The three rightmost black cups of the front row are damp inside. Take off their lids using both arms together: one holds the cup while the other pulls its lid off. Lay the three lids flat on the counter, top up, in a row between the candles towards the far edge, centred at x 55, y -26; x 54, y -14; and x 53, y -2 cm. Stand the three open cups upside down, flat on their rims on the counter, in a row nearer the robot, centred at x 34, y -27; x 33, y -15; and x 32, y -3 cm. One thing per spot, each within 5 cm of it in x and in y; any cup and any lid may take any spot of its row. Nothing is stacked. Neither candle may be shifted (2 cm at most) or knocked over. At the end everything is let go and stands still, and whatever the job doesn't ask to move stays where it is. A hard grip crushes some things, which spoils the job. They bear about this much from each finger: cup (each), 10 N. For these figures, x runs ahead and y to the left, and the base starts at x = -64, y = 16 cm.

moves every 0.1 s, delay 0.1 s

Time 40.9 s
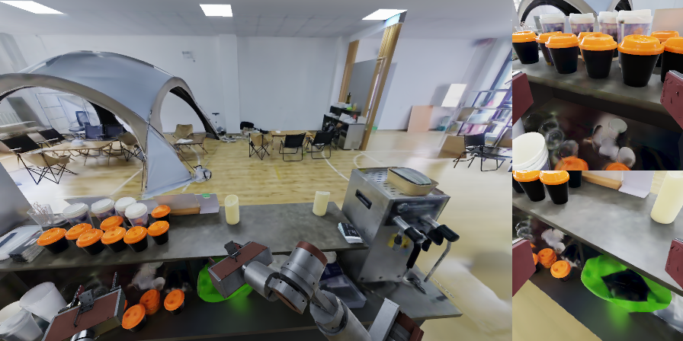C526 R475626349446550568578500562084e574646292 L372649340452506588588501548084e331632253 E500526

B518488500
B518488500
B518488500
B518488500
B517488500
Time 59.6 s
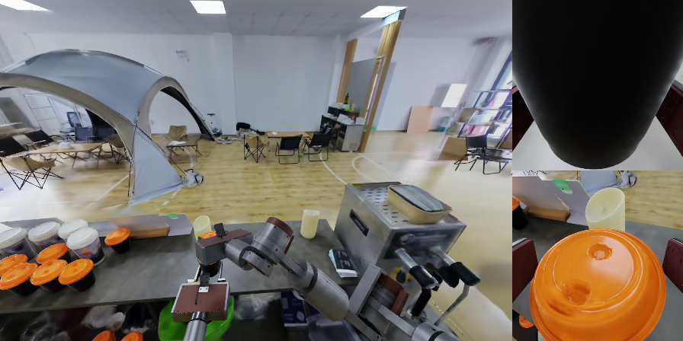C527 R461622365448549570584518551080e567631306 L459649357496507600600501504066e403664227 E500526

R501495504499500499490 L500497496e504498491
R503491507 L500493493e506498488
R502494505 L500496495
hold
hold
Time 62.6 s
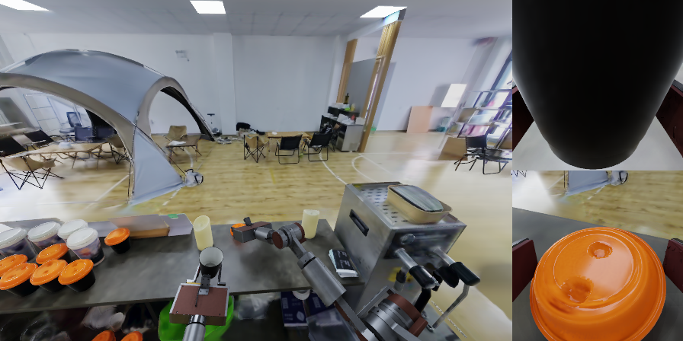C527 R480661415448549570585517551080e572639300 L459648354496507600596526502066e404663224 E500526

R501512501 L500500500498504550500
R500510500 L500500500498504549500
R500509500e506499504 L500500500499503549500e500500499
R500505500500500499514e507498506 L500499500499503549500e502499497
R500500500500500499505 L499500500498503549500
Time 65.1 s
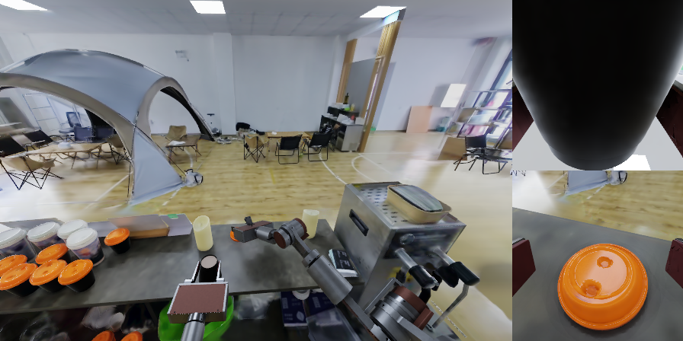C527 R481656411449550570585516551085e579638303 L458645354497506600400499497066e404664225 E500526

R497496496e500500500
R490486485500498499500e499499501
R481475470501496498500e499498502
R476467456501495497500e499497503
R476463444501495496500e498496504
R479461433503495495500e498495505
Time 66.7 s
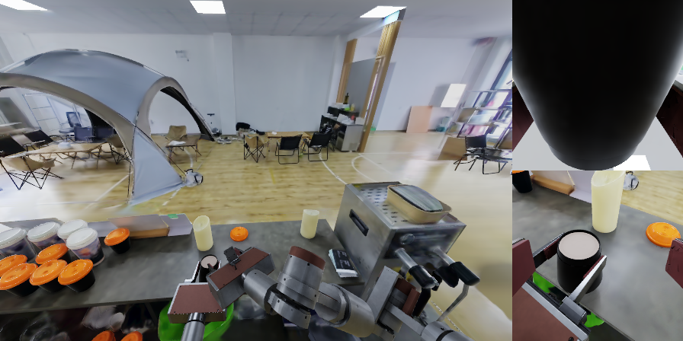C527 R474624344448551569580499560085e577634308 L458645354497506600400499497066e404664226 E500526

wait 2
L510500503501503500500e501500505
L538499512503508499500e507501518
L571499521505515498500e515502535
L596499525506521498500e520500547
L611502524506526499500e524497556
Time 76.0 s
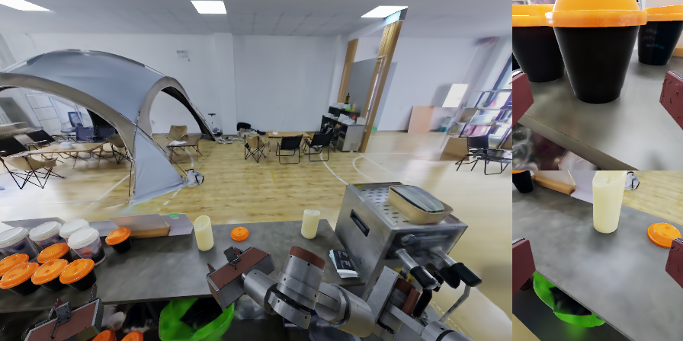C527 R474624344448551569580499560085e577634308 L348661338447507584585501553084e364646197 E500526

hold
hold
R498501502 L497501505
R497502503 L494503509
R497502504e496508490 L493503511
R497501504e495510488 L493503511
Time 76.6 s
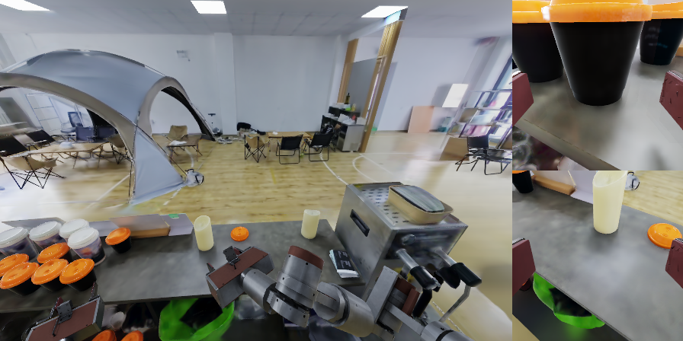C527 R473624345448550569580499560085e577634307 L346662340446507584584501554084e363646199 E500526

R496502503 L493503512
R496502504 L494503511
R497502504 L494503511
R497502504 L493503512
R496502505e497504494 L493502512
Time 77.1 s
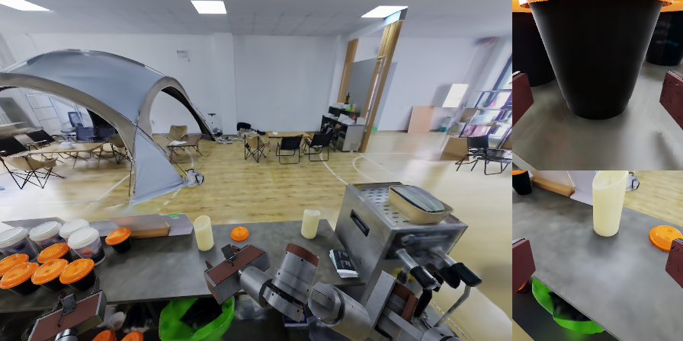C527 R471625347448550569580500560085e575636305 L342664346446507584584501554084e361648204 E500526

R496501504e496505493 L494502511
R497502503 L494501510
R497502504500501501500 L494501511
R496501505 L493501511
R497501504 L494500510
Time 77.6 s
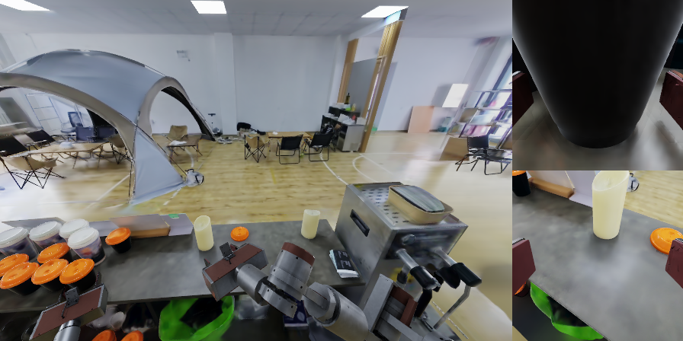C527 R469626349448550570580500560085e574637303 L339665352446507584584501554084e359649209 E500526

R498501502 L496500506
R498501503 L499500502499501500495
R497501504 L500499501499501500495
R498501502 L500499501500500500495
L500500500500500500495
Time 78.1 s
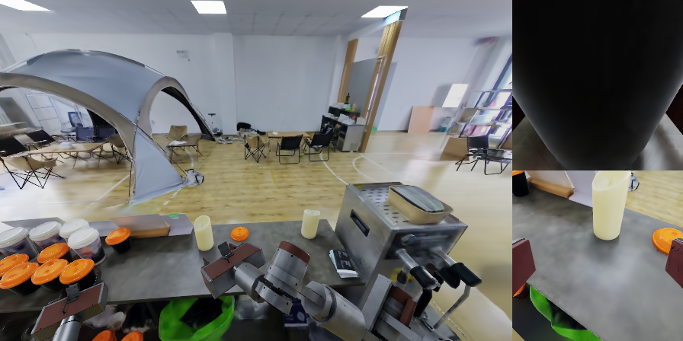C527 R468627350448550569580500560085e573637303 L337665354447507584585501553079e358649211 E500526

L500500500500500500495
L500500500500500500495
L500500500500500500495
L500500500500500500495
L500499500500500500495
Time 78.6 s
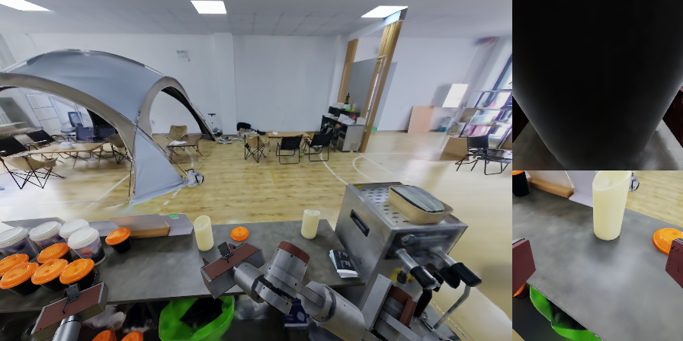C527 R468627350448550569580500560085e573637303 L337665354447507584585501553070e358649211 E500526

L500499500500500500495
L500500500500500500495
L500500500500500500495
L500500500500500500495
L500500500500500500508
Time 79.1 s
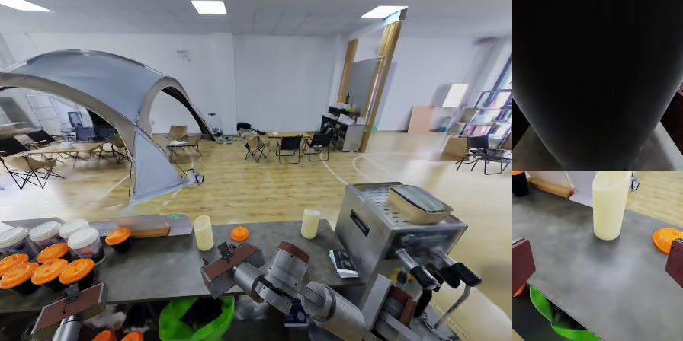C527 R468627350448550569580500560085e573637303 L337665354447507584585501553067e358649211 E500526

hold
hold
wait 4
L501496499
L502493498
L502493498
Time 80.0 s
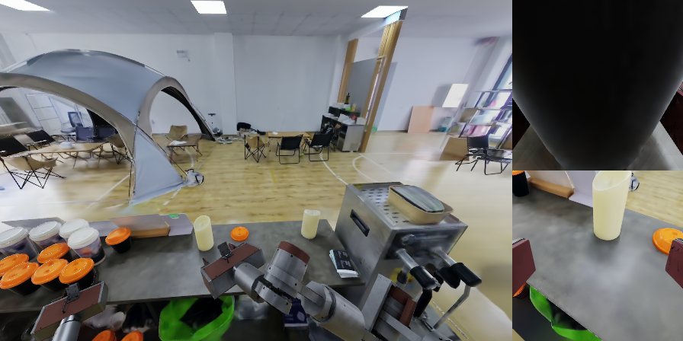C527 R468627350448550569580500560085e573637303 L338664354447507585585501553067e358649211 E500526

L501494499
L501495499
L501495499
L501495499
L501495499
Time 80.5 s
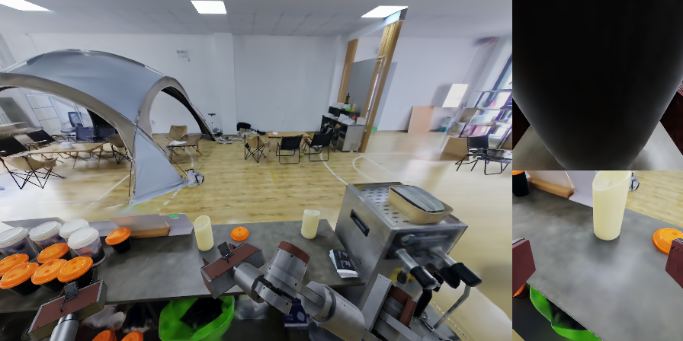C527 R468627350448550570580500560085e573637303 L338660354447507585585501553067e358649210 E500526

L501496499
L501497499
L500497499
L500497499
L501497499
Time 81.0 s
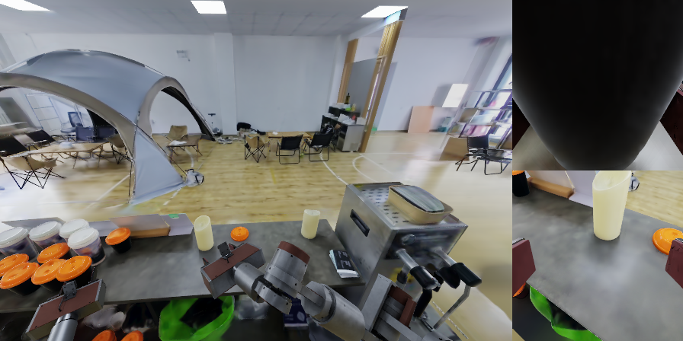C527 R468627350448550570580500560085e573637303 L339659353447507585585501553067e358648210 E500526

L501498499
L500498499
L500498499
L501497500
L501497500
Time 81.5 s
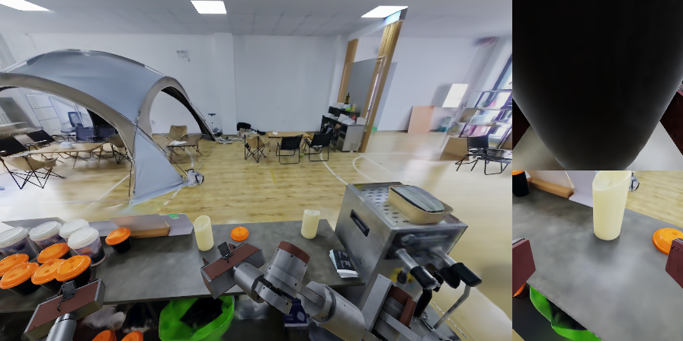C527 R468627350448550570580500560085e573637303 L339658353447507585585501553067e358648209 E500526

L501497499
L500497499
L500498499
L501498500e505501498
hold
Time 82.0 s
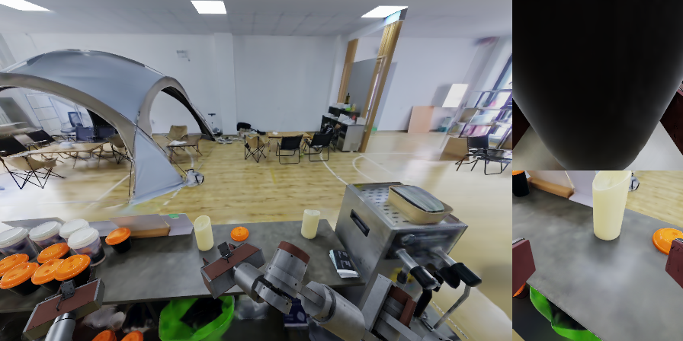C527 R468627350448550570580500560085e573637303 L339656352447507585585501553067e358648209 E500526

hold
hold
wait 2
L517505501500498501500e516509505
L558509505499495504500e552528518
L591500511499494504500e579536530
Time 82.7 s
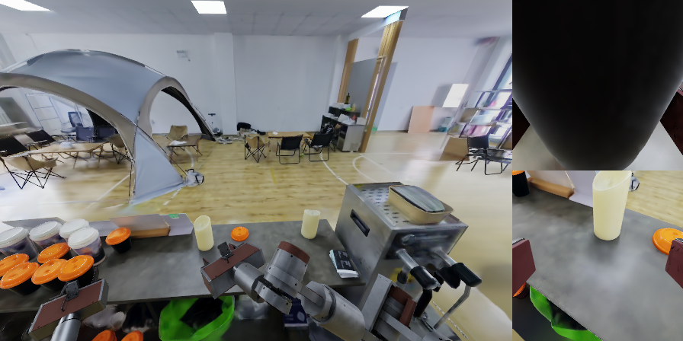C527 R468627350448550569580500560085e573637303 L350659353444506583583505556067e366652211 E500526

L581489512501495502500e568526530
L537491506e531510515
L507498501
hold
hold
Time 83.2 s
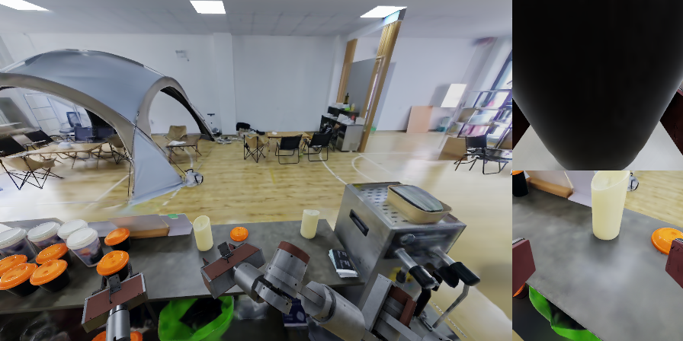C527 R468627350448550570580500560085e573637303 L371656356440505580580506559067e387661220 E500526

hold
L519503504499504499500e505501500
L567509514497514498500e519503502
L624509520496524497500e536505505
L661498516498531496500e547505507
L668480505501532495500e549503507
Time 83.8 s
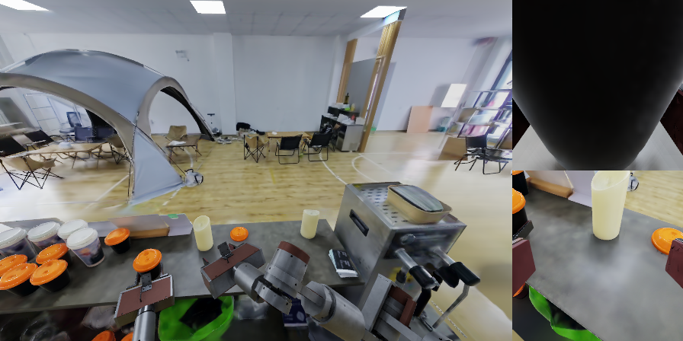C527 R468627350448550570580500560085e573637303 L408659361463510592593506537067e395662220 E500526

L640470495504527496500e541501507
L589474493504517498500e526499505
L536488496501507500500e512499502
L506497500
hold
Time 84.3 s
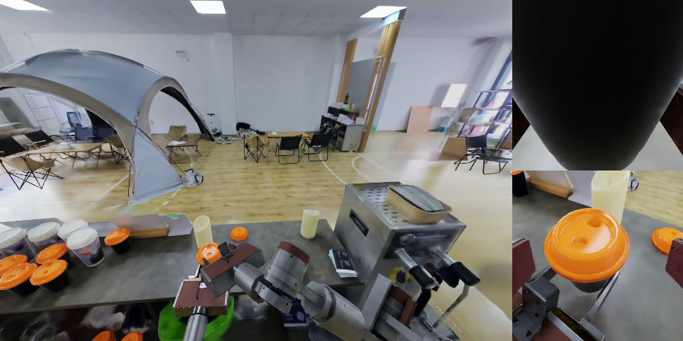C527 R468627350448550570580500560085e573637303 L458650360496507600600502504067e410663223 E500526

hold
hold
R495501502502498498500
R491504504504497496500
R491504505504497496500 Le490502510
R491504505504496496500 Le487503513
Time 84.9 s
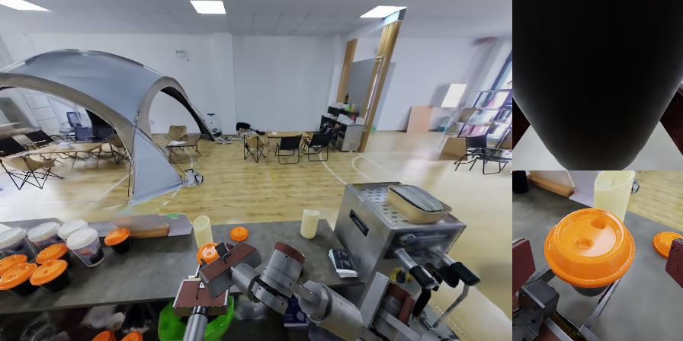C527 R466628352448549570579495562085e573636304 L458650360496508600600502504067e410663223 E500526

R490504505505496495500e495501496
R491505505505497495500e493503493
R491505505503497496500
R490504506503497496500 Le490502511
R490503506502498498500 Le490502511
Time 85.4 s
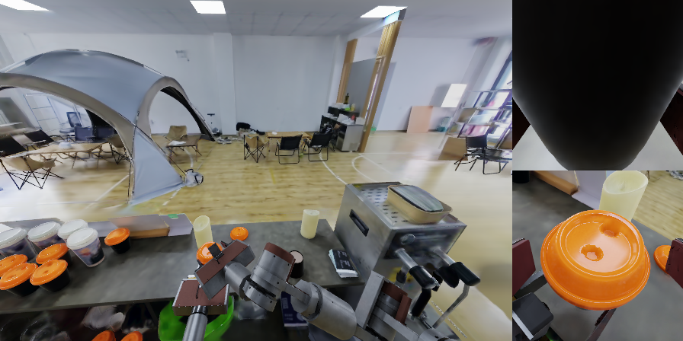C527 R461631355448548570573484566085e571636303 L458650361496507600600502504067e408663226 E500526

R491504507e492505491
R492504507e491506489
R492504507
R495502504500500500484
R499500500500500500484
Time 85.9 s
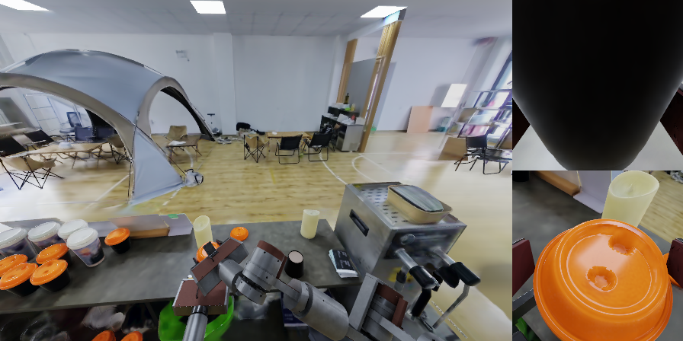C527 R456633358447548570573482566082e568636302 L458650361496507600600501504067e406664228 E500526

R500499500500500500487
R500500500500500500487
R500500500500500500487
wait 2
R498499499499500502490
R497498498497500505490
R497497498497500506490
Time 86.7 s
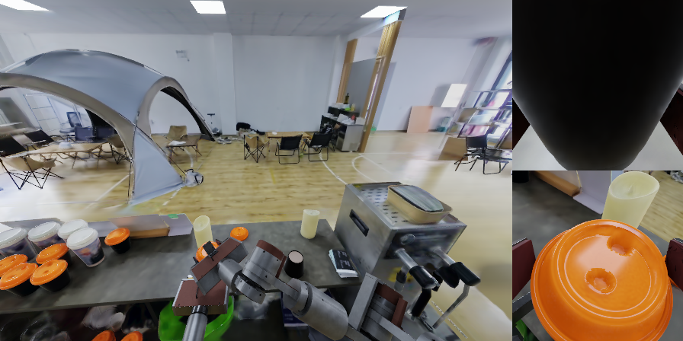C527 R456632359446548570573485567082e568636301 L458649361496507600600501504067e405664228 E500526

R497497499496500507490 Le496500505
R497497498497500505490 Le495500505
R497497498498500503490
R499499499
R501499501500500499490
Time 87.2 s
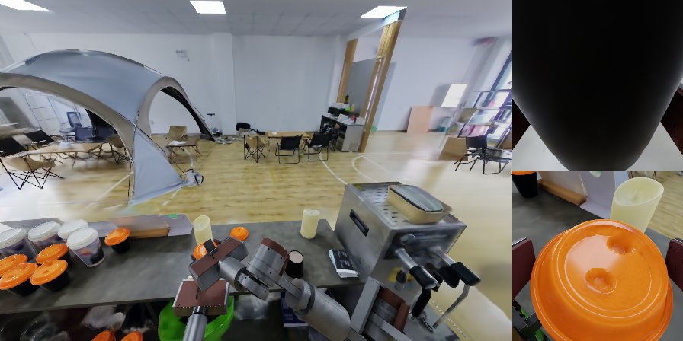C527 R454630358443546568574493567082e568637300 L458650361496508600600501504067e404664229 E500526

R503499502503500496490
R505499502504500493490
R504499502505500491490
R503498503505500491490
R503497502504500493490
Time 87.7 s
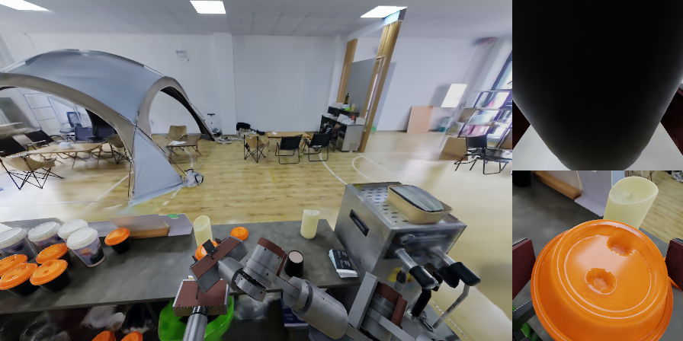C527 R456631358448548570572480567082e567635302 L458650360496508600600501504067e404664229 E500526

R503496502504500495490
R501495501502500498490e494502495
R499493500499500501490e494504493
R498492499497501503490
R498491498498500504490
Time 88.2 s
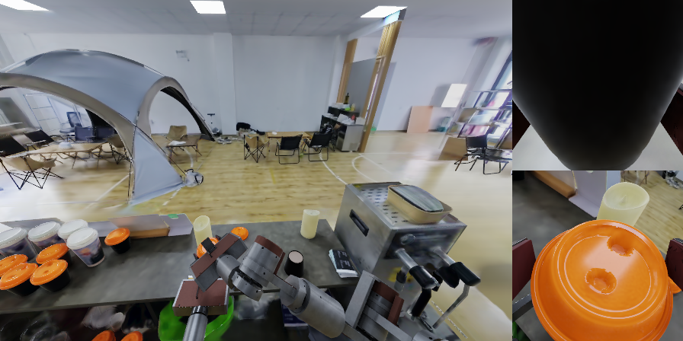C527 R456628359450548572571476566082e565634302 L458650360496508600600501504067e404664229 E500526

R498493499499500503490
R501495502 L500500498
R503495503 L500499495
R504495504499500500490 L500500495
R503495504 L500501496
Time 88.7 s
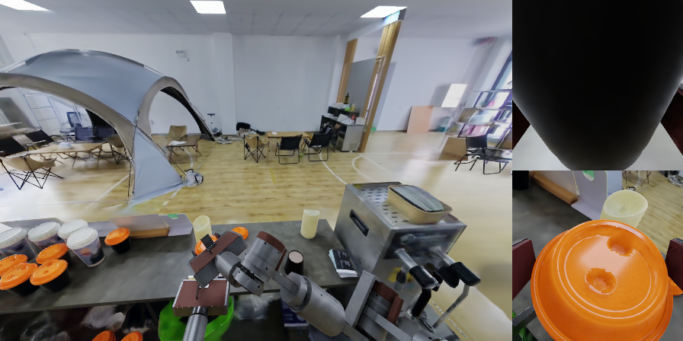C527 R456625359448548571572480566082e564634302 L458649360496507600600501503067e404664229 E500526

R503495503 L500500495
R502496502 L500499495
R502497503499500500490 L500499496
R502497503 L500500497
R502497502 L500500496
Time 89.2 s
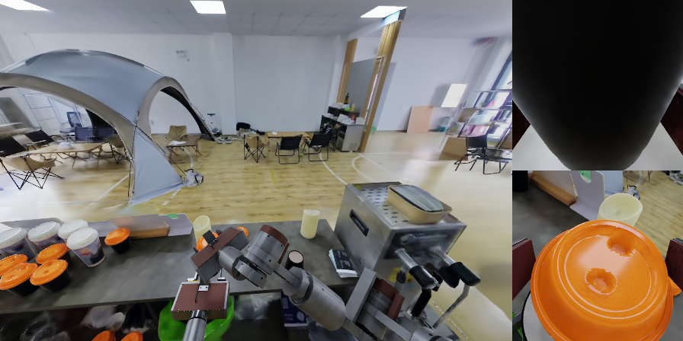C527 R457623360448549570572481567082e564632304 L458649358496507600600501503067e404664227 E500526

R502498502 L501500496
R502498502 L500500498
R504495504499500501490 L500496496
R506492506 L501493493
R504494504 L500496495
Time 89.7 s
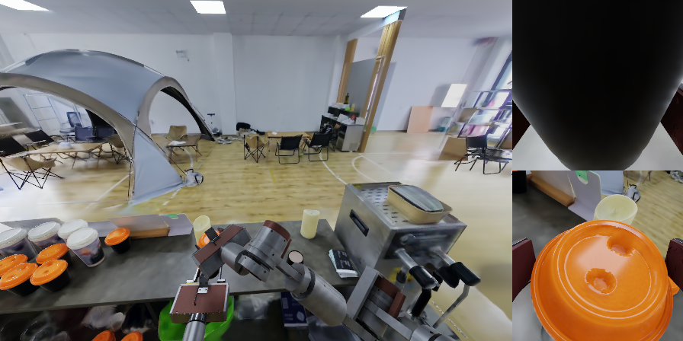C527 R459621362448549570572482567082e565632305 L459648355497507600600501503067e403664226 E500526

R501498501
hold
hold
R502501507e500501499
R508505526499501501490e503507494
R518514549498502502490e506514487
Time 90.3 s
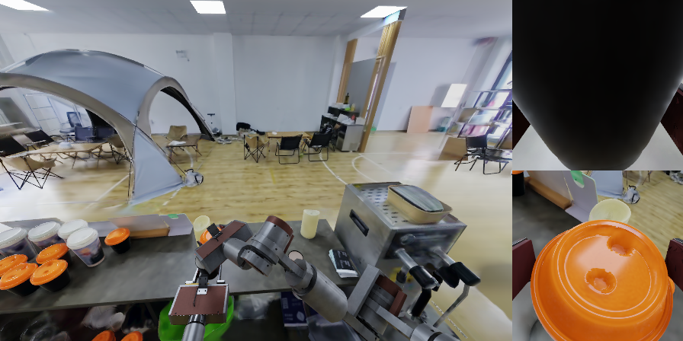C527 R460620365448549570572482567082e566632305 L459648355497507600600501503067e404664225 E500526

R533527566498503503490e510520481
R549541576499505503490e513524477
R564556577499508501490e514524475
R574566567499509500490e513522475
R575568553499509498490e513519476
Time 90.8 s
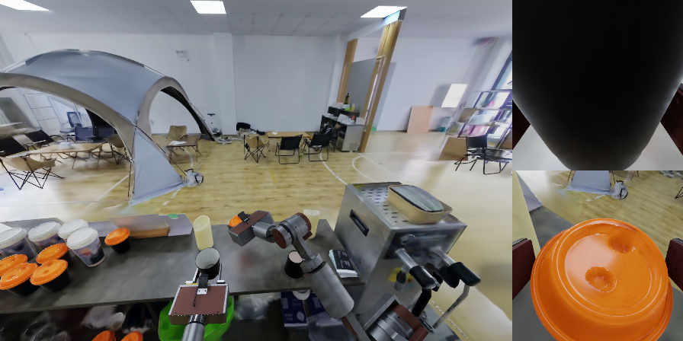C527 R484639402452548573578484561082e571642295 L458648354497507600600501503067e404664225 E500526

R564560536499508498490e511514481
R540537518500505499490e507509488
R515515506e502503495
R503503501
hold
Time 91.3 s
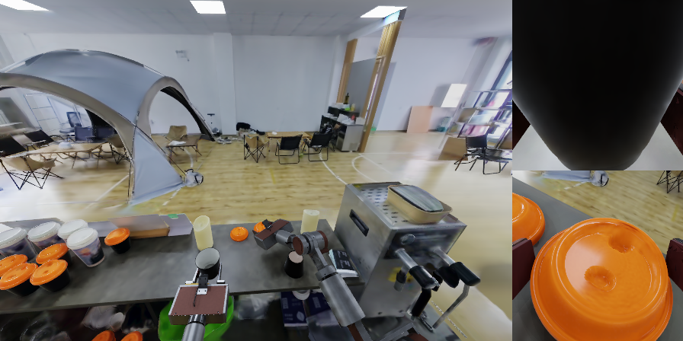C527 R506661415461550577583483554082e575648287 L459648354497507600600501503067e403664225 E500526

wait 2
R500505501 L500500500500501522500
R500510501 L500500500499503544500
R500512500 L501500500498504549500
R500511500499500499490 L500500500498503549500
R500511500e509500504 L500499501499503550500e502499498
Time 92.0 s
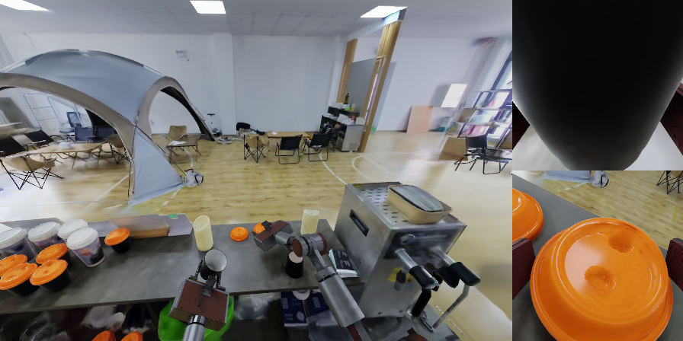C527 R506664415460550577583483554082e576648287 L458648354496507600579561499067e402664226 E500526

R500508501e511500504 L500499501499504550500e503499495
R502504501501499500514 L500500500498504549500
L500500500498503549500
L501500500498503549500
L500499500498504549500
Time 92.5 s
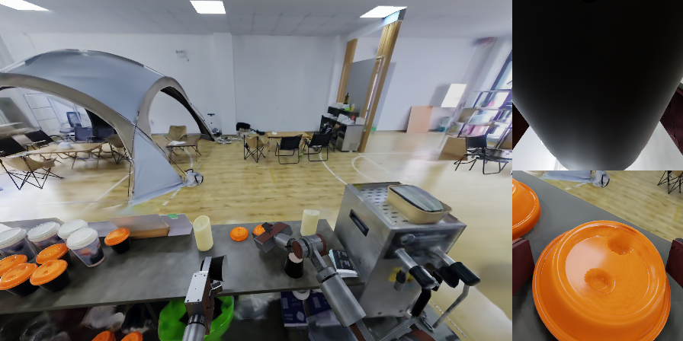C527 R506666416460549577583483554085e578648288 L458647354496506600494600493067e402664227 E500526

R500497498 L500499500499504549500e502499496
R501493496 L500500500499504549500e505499493
R501495497 L501501499499502527500
R501495498e506499504 L500500500499501524500
R501493498e507499505 L500499500499502537500
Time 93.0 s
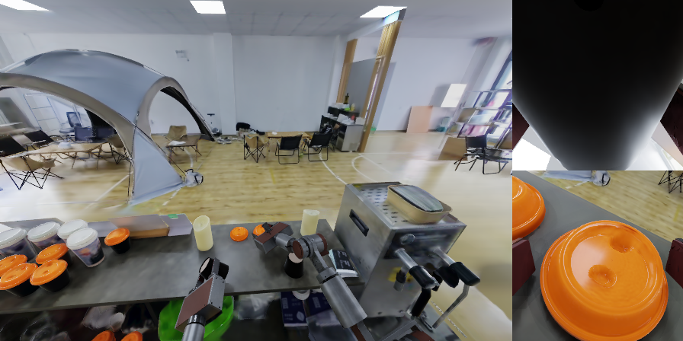C527 R506665414460550577582483554085e579649288 L458648354497506600424565494067e401664227 E500526

R502494498 L500499500499502530500
R501494499 L500500500499502525500e505499493
R501493499 L500500500499502527500e506499491
R501493499 L501500500499502525500
R501494499 L500500500499502522500
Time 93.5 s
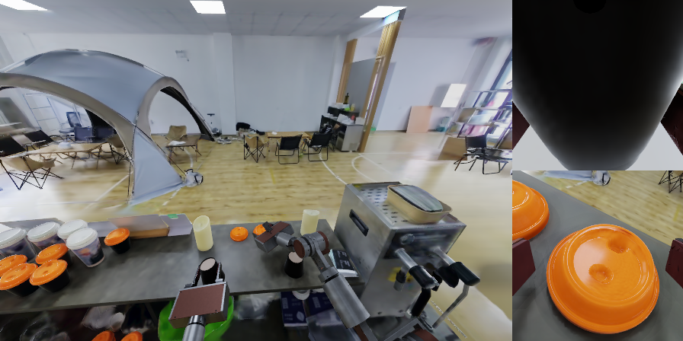C527 R506662413460550577582483555085e581649289 L458648354497506600400508496067e402664226 E500526

R501492499 L500497500500501511500
R502490499 L500494500e508499494
R502489499e506497506 L500493500e511498492
R502488499e506497507 L500494500
R501492500 L500496500
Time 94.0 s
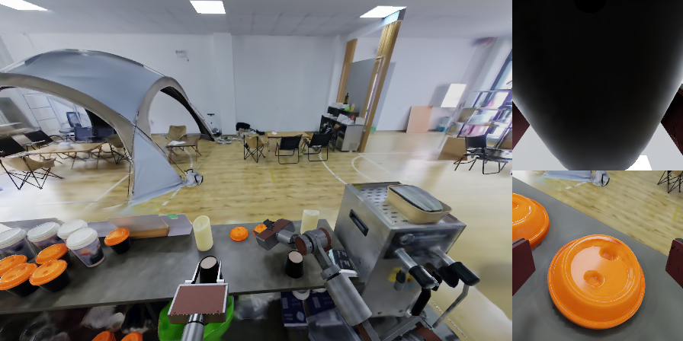C527 R508658412460550577582483554085e582648290 L458645354497506600400498497067e404664225 E500526

R500498500
hold
hold
R495495496e498499501
R481484483499499501500e496498502
R464472467498497503500e493497504
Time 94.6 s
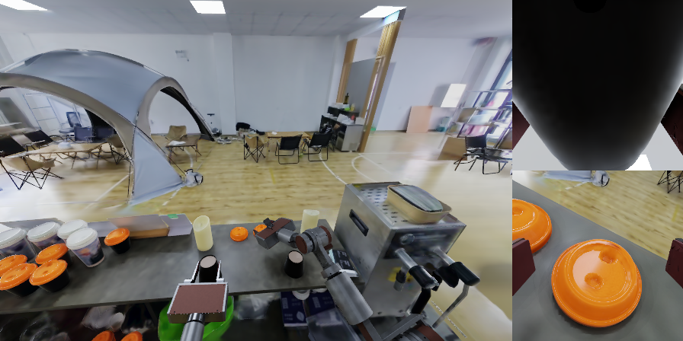C527 R506656411460551576582483554085e582648291 L458645354497506600400498497067e404664225 E500526

R453462452498496504500e491495505
R449459437497496504500e489494506
R449458424497497504500e488493506
R458462420498498504500e488493506
R467468419498498504500e489494506
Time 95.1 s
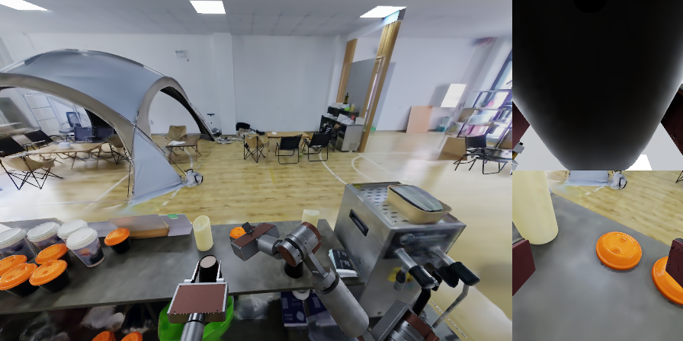C527 R480634374452551571580494559085e577645293 L458645354497506600400498497067e404664225 E500526

R477475422498498504500e490494506
R486482432499499503500e492494505
R493488449500500502500e493495504
R497493470e496497502
R499497488e498499501
